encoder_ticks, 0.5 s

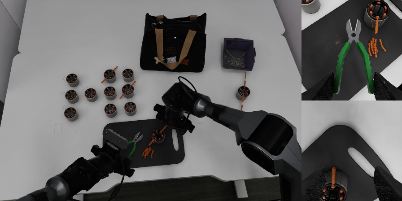R joints 39 122 -88 -1 62 82, 301 -31 65, -2 -1 -100, -64 -77 2, 62. L joints -40 74 -21 6 7 -7, 205 141 89, 39 -34 -85, -61 -79 3, 48. Camera -3 56 897, 44 -2 -90, -7 -100 -1
2495,3433,1051,2034,2752,2985,62,1593,2888,1810,2115,2130,1965,48

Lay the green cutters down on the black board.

2385,3382,1097,2031,2759,2821,63,1645,2972,1901,2039,1849,2061,46
